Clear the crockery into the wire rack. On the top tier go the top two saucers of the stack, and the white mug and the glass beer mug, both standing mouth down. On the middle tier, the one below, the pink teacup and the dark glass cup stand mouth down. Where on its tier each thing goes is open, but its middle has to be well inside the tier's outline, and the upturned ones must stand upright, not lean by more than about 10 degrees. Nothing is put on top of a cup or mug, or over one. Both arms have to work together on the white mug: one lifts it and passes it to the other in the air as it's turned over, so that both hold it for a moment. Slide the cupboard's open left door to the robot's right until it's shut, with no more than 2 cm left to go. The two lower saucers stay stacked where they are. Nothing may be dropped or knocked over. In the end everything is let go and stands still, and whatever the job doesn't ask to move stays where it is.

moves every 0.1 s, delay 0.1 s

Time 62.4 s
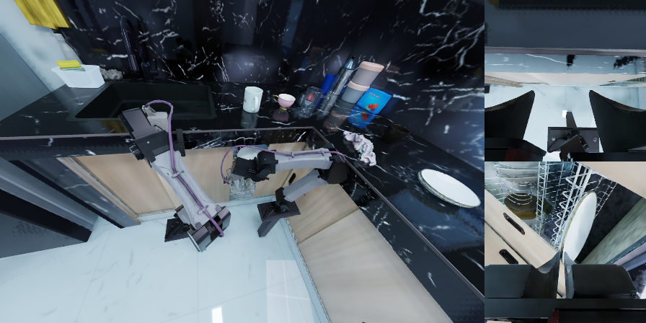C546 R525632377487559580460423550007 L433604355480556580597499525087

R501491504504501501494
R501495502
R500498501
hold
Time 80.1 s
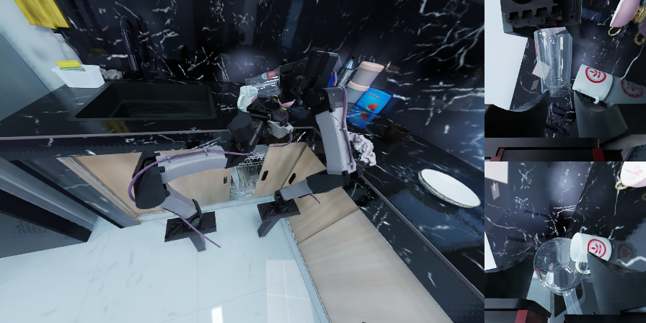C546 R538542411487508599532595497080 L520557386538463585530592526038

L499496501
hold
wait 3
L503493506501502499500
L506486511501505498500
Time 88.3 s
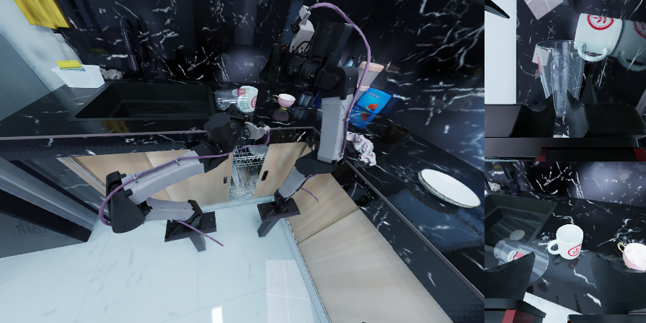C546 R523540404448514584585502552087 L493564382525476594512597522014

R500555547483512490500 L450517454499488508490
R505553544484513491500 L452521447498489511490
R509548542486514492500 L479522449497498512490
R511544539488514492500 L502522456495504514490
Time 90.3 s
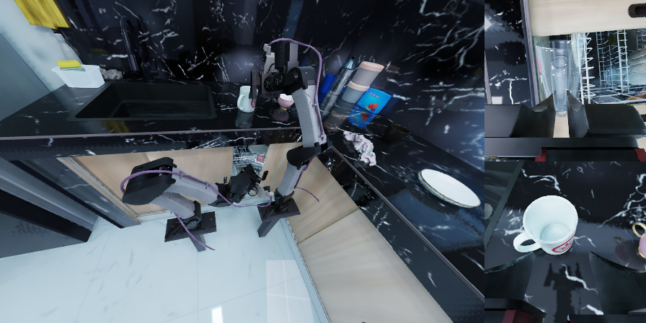C546 R521563421463541583591500540087 L521630368553512584491599492014

R499498499 L498482538498494493490
L498478538499492493490
L499479526500493494490
L500481515501495494490
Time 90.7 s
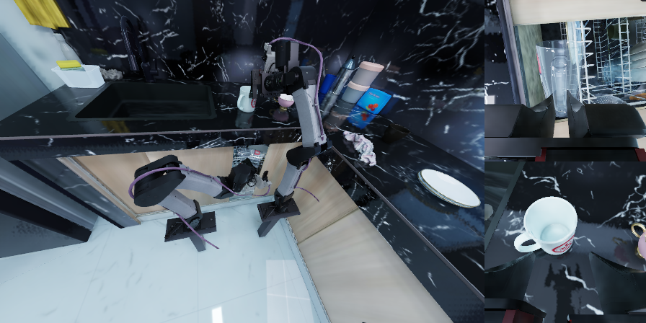C546 R521562421463541583591500540087 L520631379548515586491599488014

L501480507501496493490
L500480507502496493490
L499479507502496493490
L499480507502495493490
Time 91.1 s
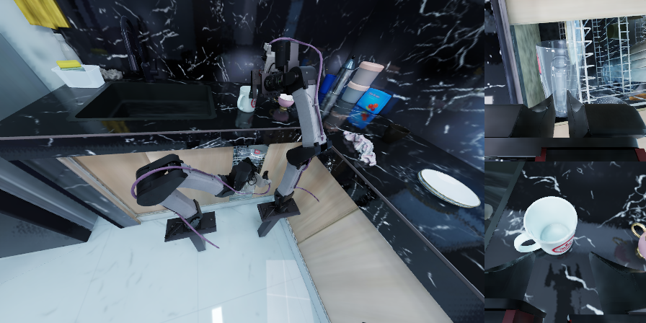C546 R521562421463541583591500540087 L521631379549515586491599487014

L498482506502496494490
L497488504502496496490
L496495503501497499490
L496497502
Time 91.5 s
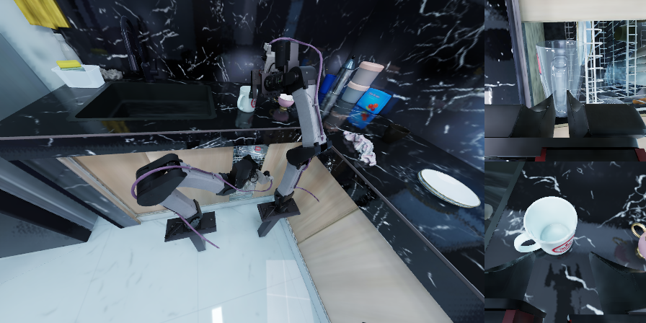C546 R521562421463541583591500540087 L521627381547512587496599488014

L498497501
L500498500
L501498500
hold
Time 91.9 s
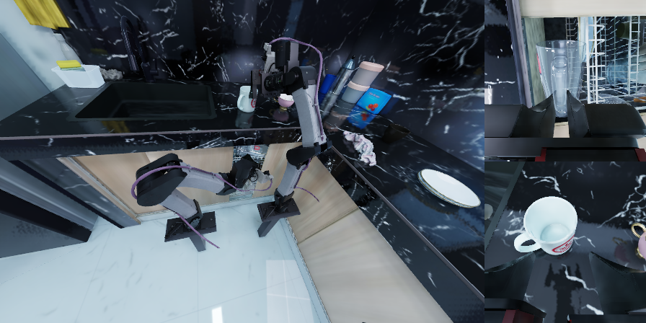C546 R521562421463541583591500540087 L520627381546512588496599489014

hold
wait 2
R499497492501491502500
R498495485501482504500
R502490480503475506500
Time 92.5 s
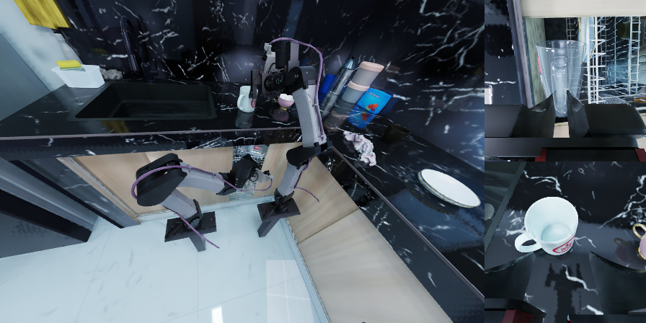C546 R521563421459541581590502544087 L520626381546512588497599489014

R505482474506471509500
R506479474509468511500
R504481475509466511500
R502488480509465511500
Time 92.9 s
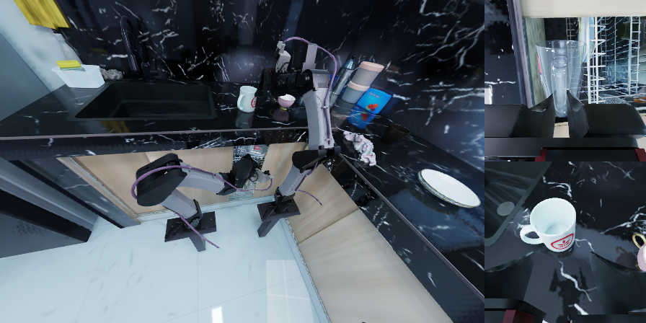C546 R528557418438530572577507563087 L520626381546512588497599489014

R501492485509465512500
R501499490509466511500
R501502492508468511500
R491508499508473508500
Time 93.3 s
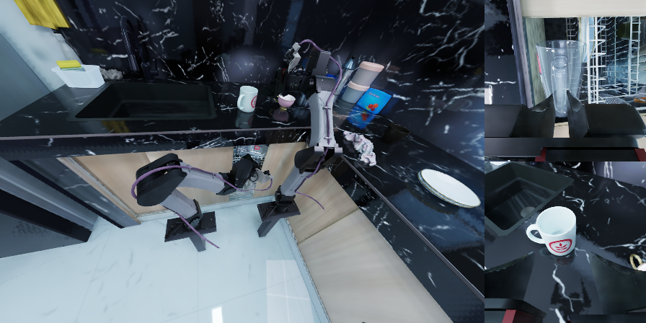C546 R532555422418514556557507582087 L520626381546512588497599489014

R483515507507479505500
R475519508504486503500
R472520509502492502500
R478516504498495501500
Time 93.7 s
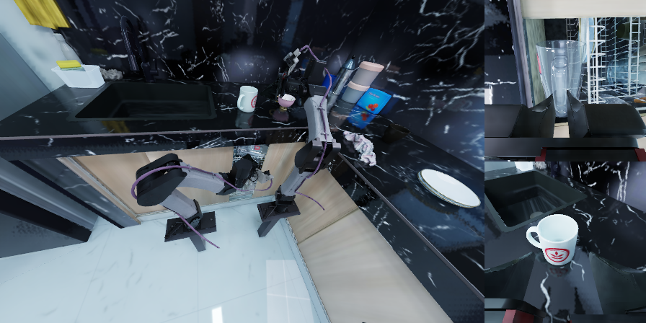C546 R526558426409504542542497591087 L520626381546512588496599489014

R489512501496498501500
R497508502497500500500
R498508502497500500500
R498508502
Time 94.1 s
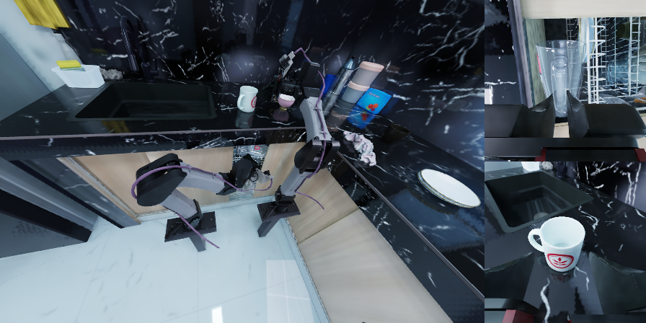C546 R524559426409504540540498592087 L520626381546512588496599489014

R497508502
R498508502
R499505501
R499503501
R499501500
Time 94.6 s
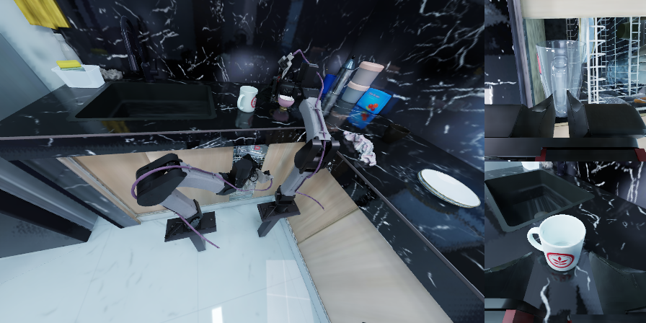C546 R523560426409505540540499592087 L520626381546512588496599489014

hold
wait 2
L501498512498493495490
L503495524496486491490
L507496535494478488490
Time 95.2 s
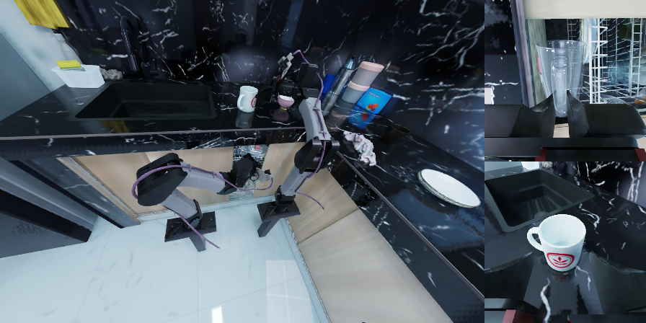C546 R523561426409505540540500592087 L521624383545511589499599489014

L507502540492473486490
L506507535491472485490
L504508528492471484490
L500505513493473484490
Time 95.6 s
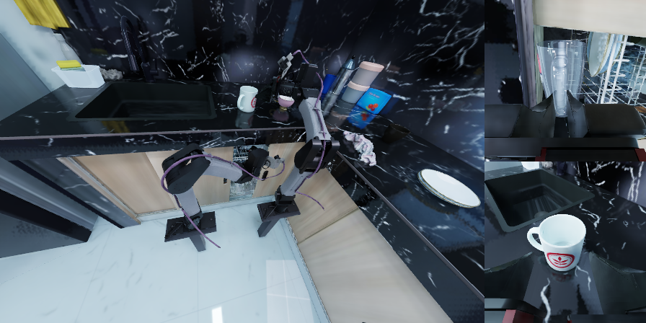C546 R523561426409505540540500592087 L528622396522513597515597483014

L498505501494476485490
L496507485495480487490
L498508474496483487490
L499508468498487487490
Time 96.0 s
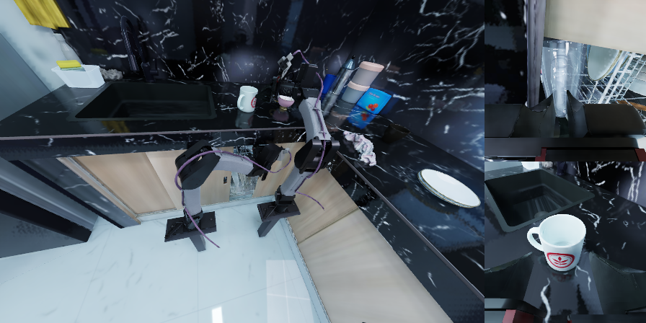C546 R523561426409505540540500592087 L529621395506519598528594480014

L498511467499489487490
L494509477500490490490
L491504487501491493490
L489500494502492496490
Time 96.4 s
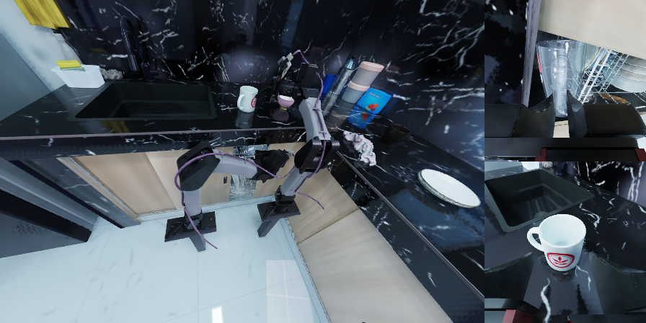C546 R523561426409505540540500592087 L531624388505522598538590478014

L489500495502493499490
L490500495502493500490
L490500495502494500490
L491500496502495501490
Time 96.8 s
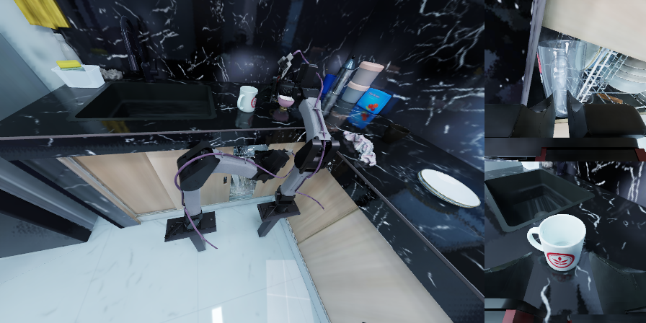C546 R523561426409505540540500592087 L531624388503521598540590480014

L494500497501496501490
L495501498
L497501499
hold
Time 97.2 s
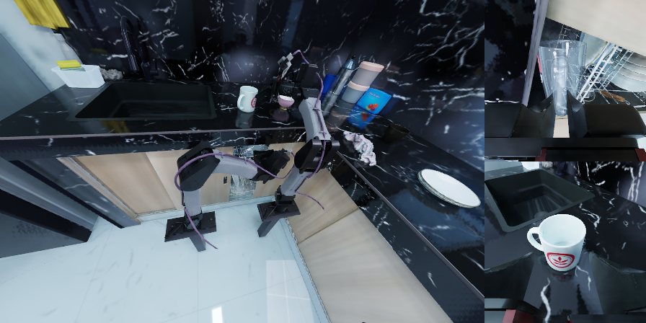C546 R523561426409505540540500592087 L529623387498519598540590483014

hold
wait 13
R495506503499501500500 L495500503500500505490
R490511506498503500500 L490500507499500511490
R486513508499503500500 L487501507498501517490
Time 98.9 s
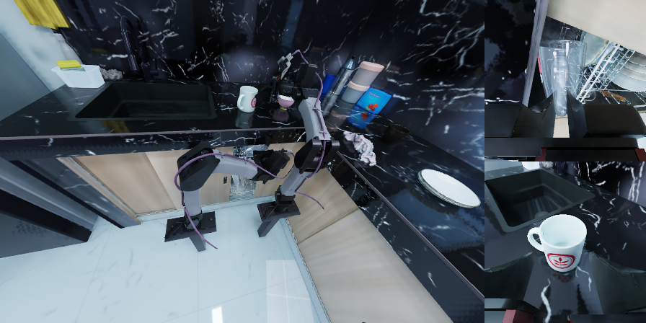C546 R522561426408505540540500592087 L529623387498519598539591483014

R486512509499503500500 L486503507498502521490
R488508508 L487506508498505524490
R488506509500502501500 L488509509497508527490
R489507510 L491511515498512528490
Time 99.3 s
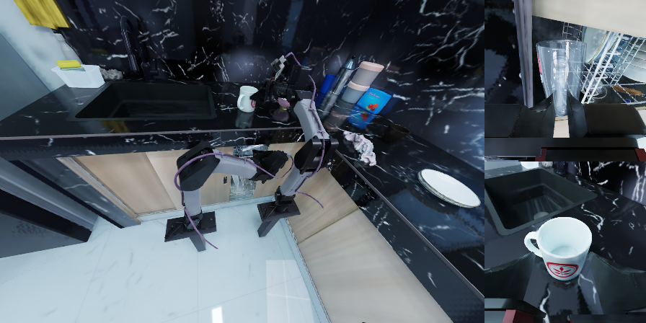C546 R516563428409505540540499591087 L527624388499521598518596480014

R489508510 L492511521499514527490
R492509508498501500500 L493511525502515526490
R496507506 L494511526504516525490
R499505504 L495510525506518524490
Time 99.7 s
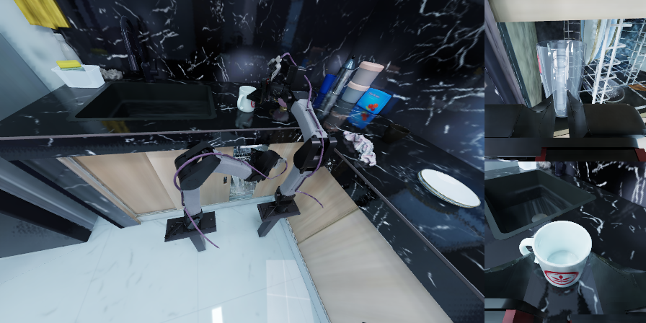C546 R514564429409505542542499591087 L525626394506519598501598481014

R499504503 L496512525508519523490
R499504503 L493510525509518523490
R499504503 L491509525511518524490
R500504502 L491510521508514524490
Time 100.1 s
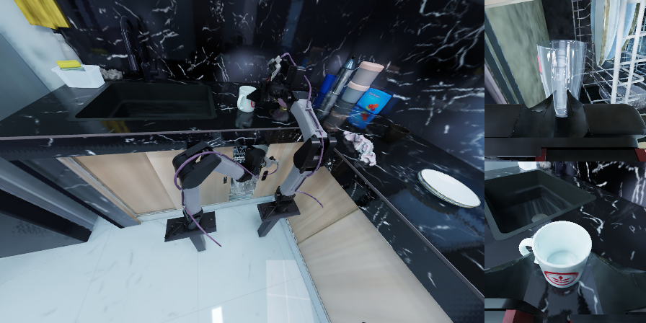C546 R513564430409504541541499591087 L519624404517507598484599496014

R500505502 L492510516505511525490
R500503502 L499511507501509523490
L503508502500507520490
L503506500498506517490
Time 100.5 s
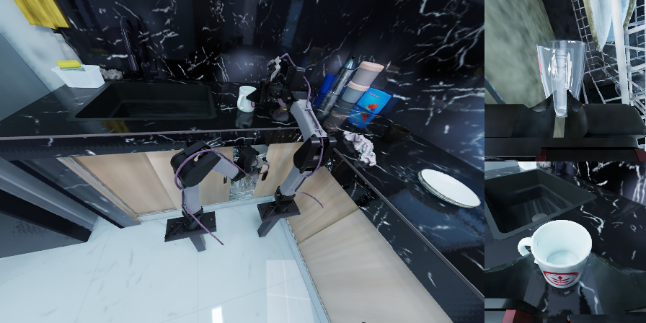C546 R513565430409505541541500591087 L515626407518509598463593498014

L499505499498504516490
L497500499498503513490
L495496499499503512490
L497497499498502511490
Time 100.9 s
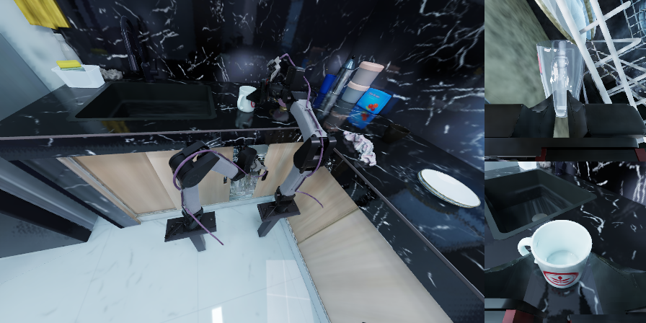C546 R513565430409505541541500591087 L515630406518518597447584494014

L498494499498502509490
L498491500498500507490
L499486502499498506490
L499482503500495506490
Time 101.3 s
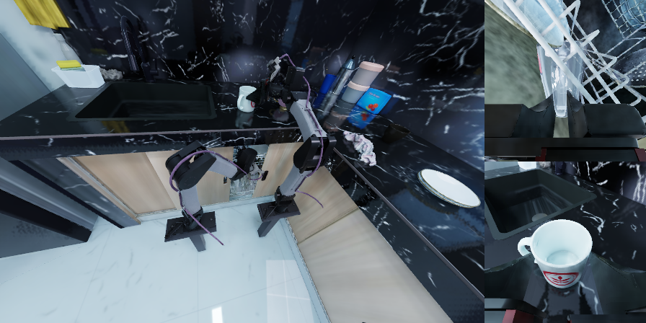C546 R513565430409505541541500591087 L513633405514529595435575487014

L499482503500494506490
L498484502500492507490
L498486503501491508490
L497487505501490509490
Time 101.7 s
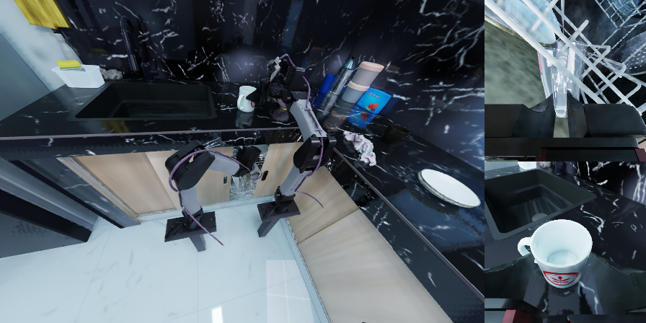C546 R513565430409505541541500591087 L512632405505534594427566480014

L496491507501488511490
L497495506500489512490
L497497504500490513490
L496497504500491513490
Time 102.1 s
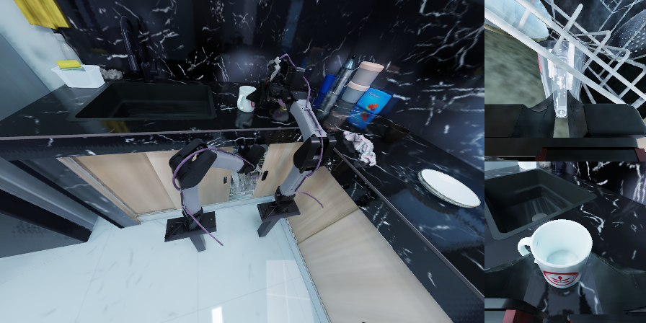C546 R513565430409505541541500591087 L511631406492537593421554472014

L496495505500491513490
L496496505500491513490
L496497505500491513490
L498498504499491513490
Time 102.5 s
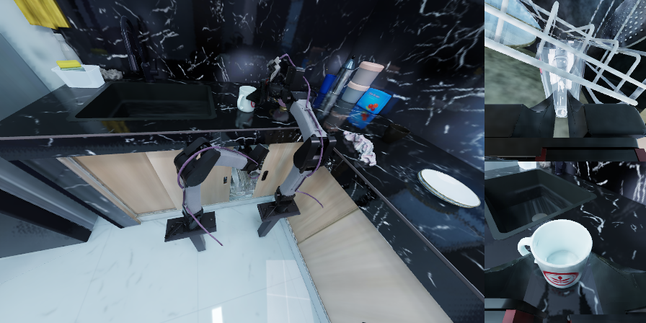C546 R513565430409505541541500591087 L510631406483539591416542466014

L498498504499491513490
L500496504500491510490
L500495504501490508490
L499495503502489506490
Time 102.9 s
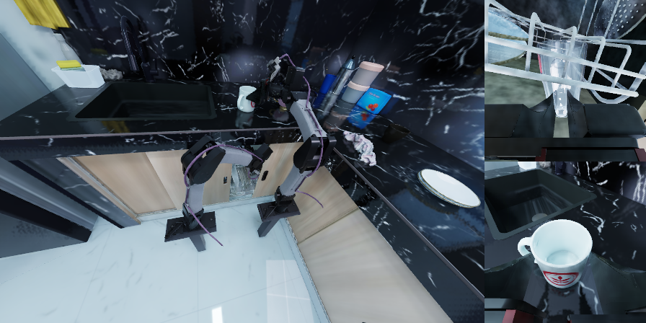C546 R513565430409505541541500591087 L511632406472543586411523460014

L498495503504488504490
L502496505503491507490
L506497508502493510490
L511499511501496512490
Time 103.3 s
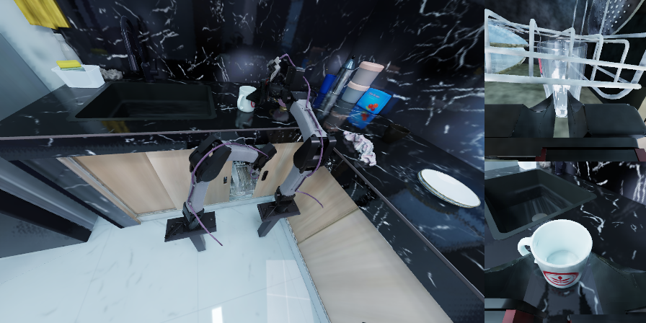C546 R513565430409505541541500591087 L512632407465545582412514455014

L515501512500499512490
L517502510501500509490
L520502507501502507490
L522502504503503503490
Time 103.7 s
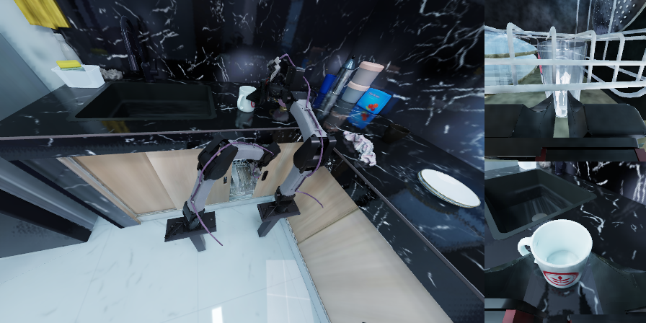C546 R513565430409505541541500591087 L518633410463545581410505457014

L524502502504504501490
L525502502505504499490
L524502502506503498490
L520502502507502497490
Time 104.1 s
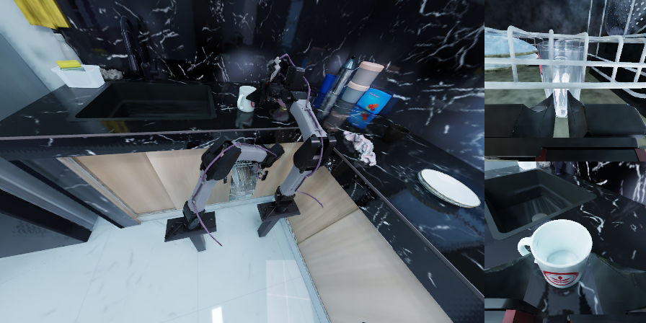C546 R513565430409505542542500591087 L525633410469544584408507462014

L517501502507501497490
L510500500507499498490
L503500499506498500490
L496501499505497501490
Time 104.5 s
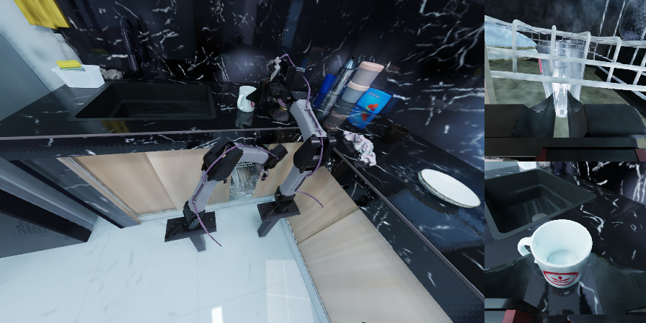C546 R513565430409505542542500591087 L531632411475541588407516467014

L491502499504496503490
L489504498503496505490
L490503498503496505490
L490502498503496504490
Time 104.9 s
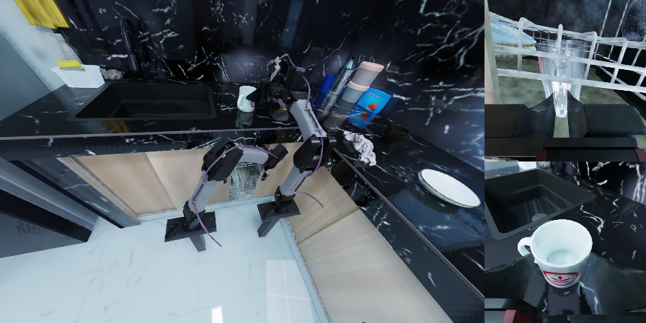C546 R513565430409505542542500591087 L531632411476541588407517467014

L491501498503496504490
L491501499503496504490
L491501499503496504490
L492501499503496503490
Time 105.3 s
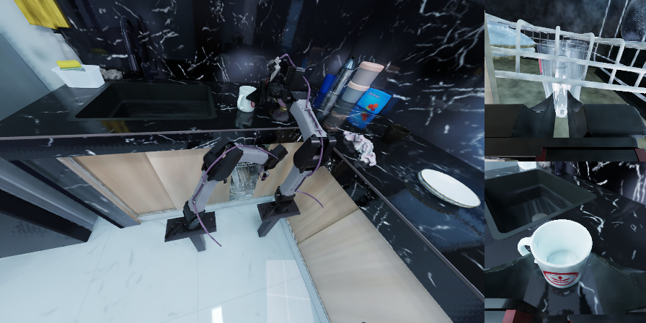C546 R513565430409505542542500591087 L530632410475540588407516466014

L494500499502497502490
L496500500
L498501500
L499502500
